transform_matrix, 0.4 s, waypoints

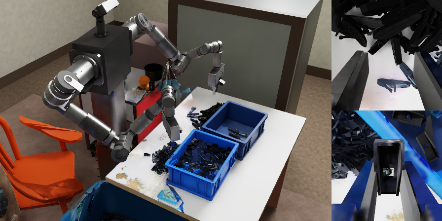R 426 -155 183, 7 3 -100, 59 -81 2, 13. L 507 395 183, 1 0 -100, -12 -99 0, 28. Camera 874 -1473 1332, -28 78 -56, 94 34 0
right matrix: 0.805 0.589 0.072 0.426 0.589 -0.808 0.030 -0.155 0.076 0.019 -0.997 0.183; gripper: 0.013
left matrix: 0.992 -0.125 0.009 0.507 -0.125 -0.992 0.000 0.395 0.009 -0.001 -1.000 0.183; gripper: 0.028

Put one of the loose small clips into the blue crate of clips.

right matrix: 0.754 0.647 0.118 0.541 0.648 -0.761 0.036 -0.166 0.113 0.049 -0.992 0.157; gripper: 0.000
left matrix: 0.992 -0.125 0.008 0.507 -0.125 -0.992 0.001 0.395 0.008 -0.002 -1.000 0.183; gripper: 0.029
